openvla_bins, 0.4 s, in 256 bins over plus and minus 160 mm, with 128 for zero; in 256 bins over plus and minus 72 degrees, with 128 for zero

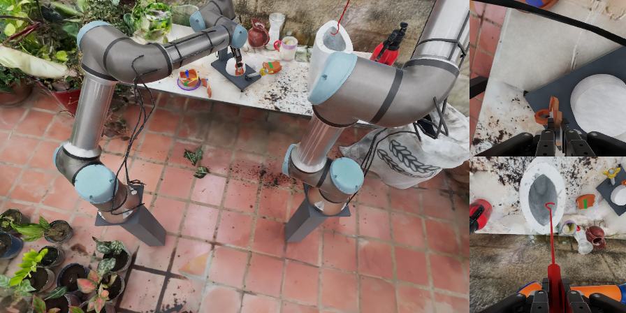R 420 -623 787, -4 -8 100, -99 -11 -5, 17. L 20 -433 1203, 24 56 79, -23 -76 61, 9. Camera 947, 2 -49 -87

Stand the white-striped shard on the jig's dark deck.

126 144 190 121 129 127 0 128 130 131 128 128 128 0
